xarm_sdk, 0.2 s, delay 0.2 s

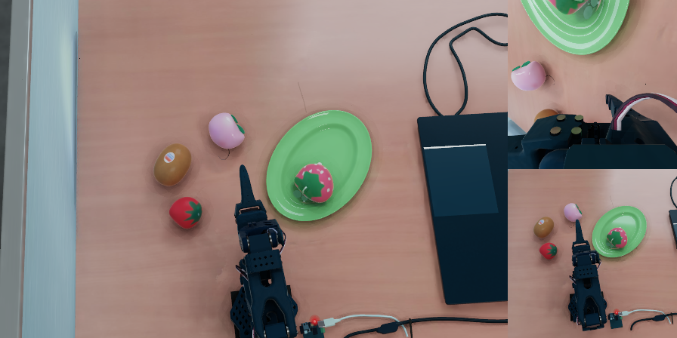R 139 10 48, 55 5 -83, -83 -5 -56, 114. Camera -338 55 1372, 39 -5 -92, -12 -99 0
arm.set_servo_cartesian([139.1, 10.2, 47.7, -146.2, 0.9, -85.7])
arm.set_gripper_position(850)

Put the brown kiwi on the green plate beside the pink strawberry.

arm.set_servo_cartesian([164.3, 34.9, 61.5, -152.6, -2.6, -72.9])
arm.set_gripper_position(742)
